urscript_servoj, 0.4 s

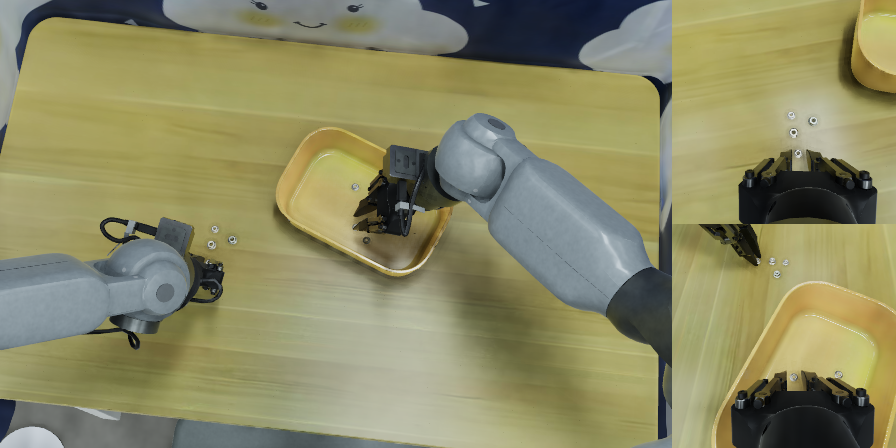R joints 6 58 -66 69 29 -20 -51, 517 -29 38, -4 44 -90, 100 9 0, 21. L joints -8 -40 83 -101 -113 17 -45, 438 182 13, 37 -7 -93, -18 -98 0, 20. Camera 114 -41 1333, 29 3 -96, 11 -99 0
servoj([0.1038, 1.0104, -1.1503, 1.2023, 0.5030, -0.3430, -0.8947]) # right
rq_move(196) # right
servoj([-0.1390, -0.7032, 1.4442, -1.7699, -1.9777, 0.2978, -0.7775]) # left
rq_move(197) # left

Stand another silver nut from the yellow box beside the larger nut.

servoj([0.0864, 1.0263, -1.1560, 1.1691, 0.4976, -0.3209, -0.8850]) # right
servoj([-0.1707, -0.6724, 1.4325, -1.8141, -2.0013, 0.3160, -0.8063]) # left
rq_move(196) # left
